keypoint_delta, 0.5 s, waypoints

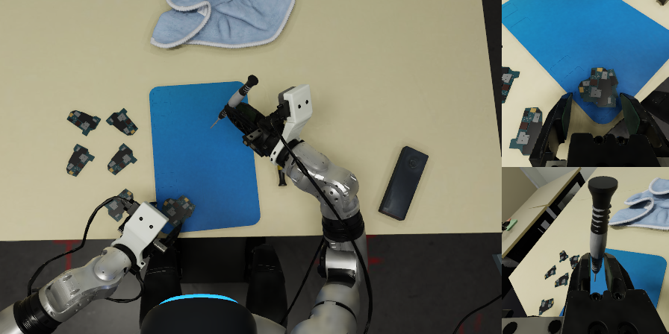R 34 689 227, -69 28 67, 71 48 52, 14. L -86 821 54, 46 66 59, 78 0 -62, 56. Camera 855, 9 98 18, 100 -9 0

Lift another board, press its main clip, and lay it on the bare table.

R500500500510506507490493493 L505508496506498497500499504
